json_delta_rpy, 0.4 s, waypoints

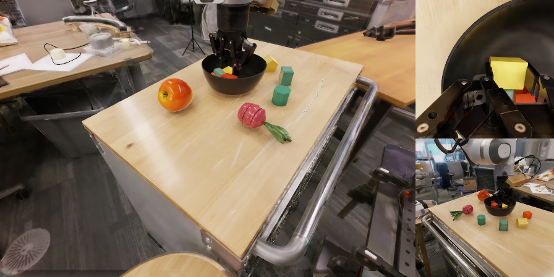R 649 -65 33, 3 -2 -100, -99 13 -3, 39. Camera 352 387 299, 46 -54 -70, -78 -63 -3

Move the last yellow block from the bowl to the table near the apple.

{"arm": {"position": {"x": -6.3, "y": 7.8, "z": 60.0}, "rotation": {"roll": 0.0, "pitch": 0.4, "yaw": -0.4}, "grip": 0.00}}
